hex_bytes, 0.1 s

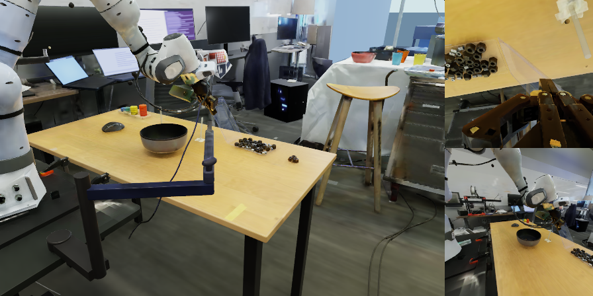R -36 371 1262, 38 87 32, -63 -1 78, 0. Camera 501, 0 39 92, 100 0 0

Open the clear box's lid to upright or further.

80280D8017F98097F8FFF
